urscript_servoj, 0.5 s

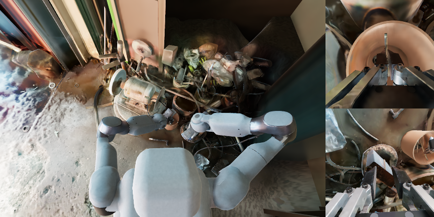R joints 37 40 -103 118 3 -26 -46, 362 -189 282, 13 3 -99, 75 65 12, 27. L joints 2 -79 83 -64 -87 19 -19, 538 -93 107, 42 -35 -84, -71 -70 -6, 4. Camera 10 18 1503, 39 -3 -92, -3 -100 2
servoj([0.6472, 0.7014, -1.7921, 2.0571, 0.0447, -0.4544, -0.8050]) # right
rq_move(188) # right
servoj([0.0358, -1.3777, 1.4415, -1.1139, -1.5138, 0.3352, -0.3327]) # left
rq_move(245) # left

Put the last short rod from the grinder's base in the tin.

servoj([0.0627, -1.3990, 1.4437, -1.0516, -1.4964, 0.3202, -0.3024]) # left
rq_move(255) # left
